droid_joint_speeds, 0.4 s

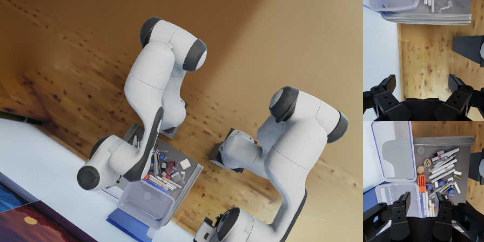R joints -1 -41 0 -154 1 114 49, 329 -232 303, 1 1 -100, -100 10 -1, 41. L joints -1 -42 0 -153 1 114 46, 340 224 318, 4 1 -100, -100 4 -4, 85. Camera 139 -35 1259, -14 -8 -99, -49 87 0

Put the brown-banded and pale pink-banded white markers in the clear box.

[-0.14, 0.17, 0.29, -0.19, 0.03, 0.28, 0.74, 0.60, 0.00, 0.00, 0.00, 0.00, 0.00, 0.00, 0.00, 0.00]
